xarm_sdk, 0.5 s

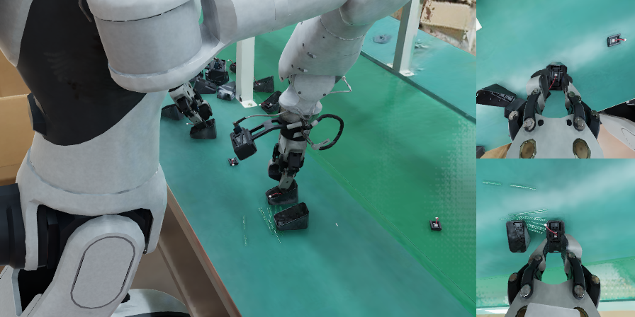R 301 -25 51, -16 4 -99, 25 97 0, 24. L 243 295 43, 46 -20 -87, -40 -92 0, 24. Camera -146 -835 696, 33 77 -54, 92 -39 0
right.set_servo_cartesian([300.8, -24.8, 51.5, -179.9, -9.6, 165.8])
right.set_gripper_position(170)
left.set_servo_cartesian([243.4, 294.9, 43.3, 179.7, -29.9, -23.2])
left.set_gripper_position(167)

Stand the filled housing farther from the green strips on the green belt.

right.set_servo_cartesian([307.7, -26.9, 57.2, -179.7, -10.1, 165.9])
right.set_gripper_position(394)
left.set_servo_cartesian([249.5, 292.2, 52.2, 179.8, -29.9, -23.1])
left.set_gripper_position(392)
